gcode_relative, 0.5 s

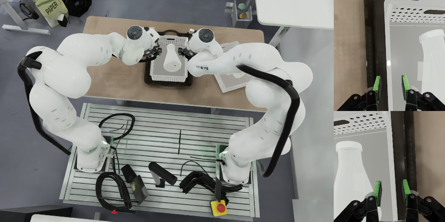R 540 -83 67, 34 17 -92, 2 -98 -17, 36. L 526 115 67, 35 -16 -92, 2 -98 18, 36. Camera -240 -9 1137, 37 1 -93, 8 -100 2

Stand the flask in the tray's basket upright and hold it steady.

T1 G91 G1 X-11.6 Y-33.6 Z71.7 A-2.0 B0.3 C-0.5 S79.6
T2 G91 G1 X16.2 Y-14.1 Z70.9 A0.7 B4.0 C0.8 S72.0
